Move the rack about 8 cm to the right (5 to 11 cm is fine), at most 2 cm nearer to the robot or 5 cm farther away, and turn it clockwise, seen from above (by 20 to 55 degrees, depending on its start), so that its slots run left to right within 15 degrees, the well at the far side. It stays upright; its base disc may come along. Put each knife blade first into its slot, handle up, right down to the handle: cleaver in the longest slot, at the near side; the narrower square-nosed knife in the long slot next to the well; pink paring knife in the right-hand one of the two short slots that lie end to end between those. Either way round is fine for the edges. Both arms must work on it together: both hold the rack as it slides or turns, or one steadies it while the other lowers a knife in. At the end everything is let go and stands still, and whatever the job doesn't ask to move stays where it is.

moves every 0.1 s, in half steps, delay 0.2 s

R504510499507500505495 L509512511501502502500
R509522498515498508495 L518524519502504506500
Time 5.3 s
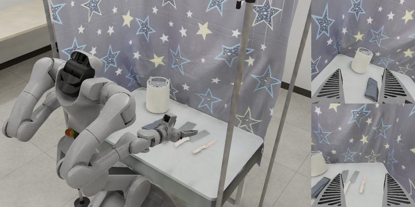C535 R542769584558537573577502437119e424728472 L447767664562535570578466448119e351729531

R517534496521498513495 L530538530504508507500e472562570
R523540496525498518495e526540507 L538544539505510509500e468568589
R527540501522498521495e541550502 L546548540505512509500
R528538508518496522495 L546544540504510507500
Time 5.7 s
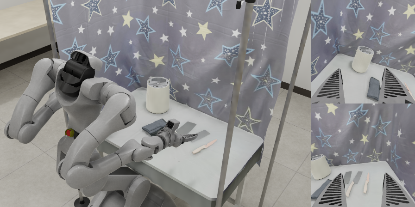C535 R544776583553532578577519439110e426733474 L451775669563537568578471444119e350738540

R519528510513496518495 L534534534504508507500
R521534519505496522495 L531534537504508507500e502542568
R523542528500496528495 L535542542503508510500e507544577
R520534527498498523495 L532534533502508509500
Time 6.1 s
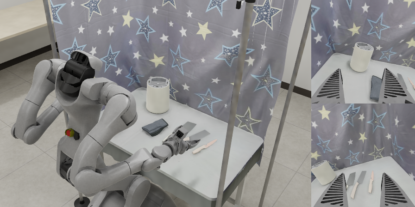C535 R548783585547533582574536444102e434743476 L459783676565539565575476439119e350749554

R518534537494500518495 L532530533501508507500
R520544546490502519495 L532536536502508509500
R521542550487502519495 L529536538502508509500
R515540555485502513495 L532534536502508509500
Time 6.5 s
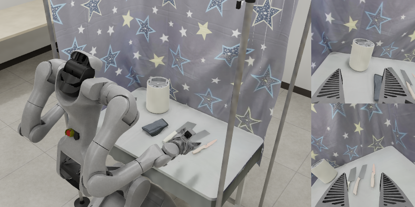C535 R552793591541544580567545441094e445753483 L465791683566543562573481435119e352756567

R511540561482502507495 L534536537501508510500
R507540562482502507495 L534536537501508510500
R508522538490500503495 L520518525501504504500
R505520540490500501495e526516538 L520520525501504504500
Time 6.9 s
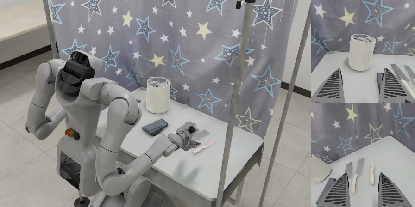C535 R554802602538557573562542434086e454762495 L471799690567547558571486431119e355760578

R501540548483504501495 L528530531501508507500
R500542560480504501495 L532534538501508510500
R504522539489502499495 L519520526501504507500
R502520540489502499495e524508538 L520520525501506507500
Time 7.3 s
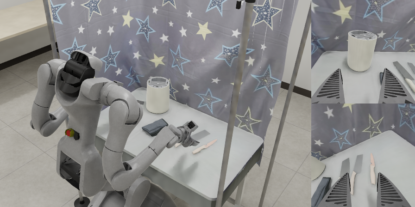C535 R554810611539565565561535429078e459766506 L476804695567550555568489428119e358762588

R497538547482504500495e525508555 L527532529501508510500
R493538563480502501495 L530534540501508510500
R498520541489502499495 L517518527501504504500
R496518542487502497495 L517518527502504506500
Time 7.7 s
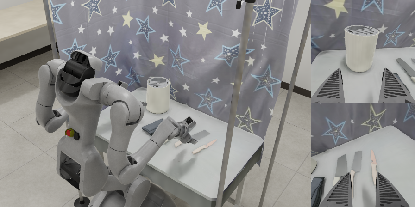C535 R553817619540572556559527424070e462767517 L481810701566554552565492425119e362763598

R493534548479504499495e518496566 L527530532501506510500
R487534560479504499495e521492579 L532528541501508510500
R495516541489502499495 L519514529501504504500
R495512535489502499495 L512512524501504504500
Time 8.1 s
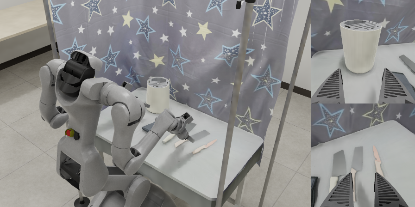C535 R551823627542579546558516420061e464766529 L486816706566557549563495422119e366763606

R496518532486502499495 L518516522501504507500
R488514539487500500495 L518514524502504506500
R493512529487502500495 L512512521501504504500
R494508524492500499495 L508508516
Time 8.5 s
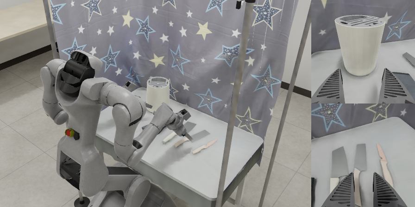C535 R550827633543582538556509418053e466764539 L489819709565560548561497421119e370762613

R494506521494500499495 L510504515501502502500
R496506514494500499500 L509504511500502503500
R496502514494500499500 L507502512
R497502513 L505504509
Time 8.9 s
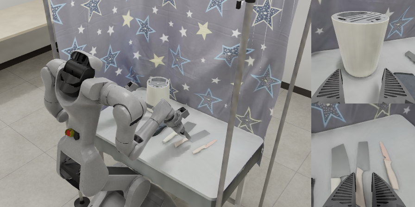C535 R549829637543584533556504417046e466762546 L490821712565561546559498420119e372761617

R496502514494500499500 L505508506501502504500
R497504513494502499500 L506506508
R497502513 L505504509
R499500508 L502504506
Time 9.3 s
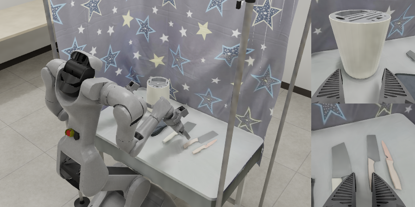C535 R548830639543585530555501417046e466760549 L492822713564562546559499419119e373761619

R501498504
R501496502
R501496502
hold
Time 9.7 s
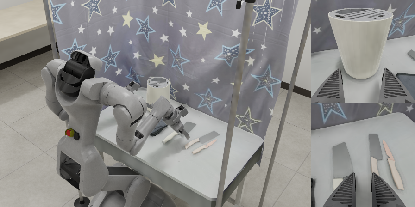C535 R548830639543585529555501417046e467760550 L492823714564562546559500419119e374761620

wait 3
R516500497499498498500
R530500493
R541504490
R542504488498498501500
R539506491
R538508492500496500500
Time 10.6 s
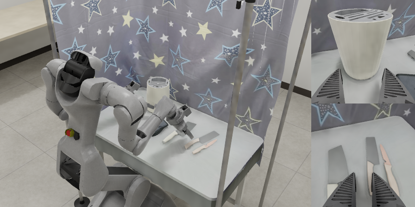C535 R555830638544585529556499417046e471760550 L492823714564562546559500419119e374760620

R520506493
R514516491
R509522495
R507520496e507500502
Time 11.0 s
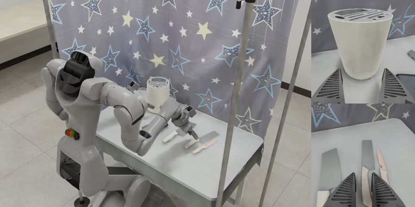C535 R560831637544585530558499418046e475761550 L492823714564562546559500419119e374760620

R504516499
R502516499
R502518496
R502512496
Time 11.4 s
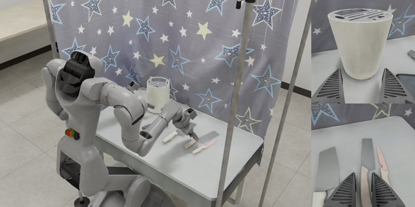C535 R561834637543585530558499418046e476761549 L492823714564562546559500419119e374760620

R500512497
R497516497
R497514497
R497512497
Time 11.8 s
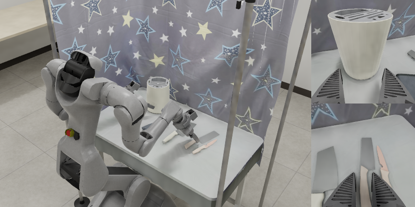C535 R562836637544585530557500418046e477762549 L492823714564562546559500419119e374760620

R496514495
R496510495498500501495
R496508495498500501495
R497506497498500501491
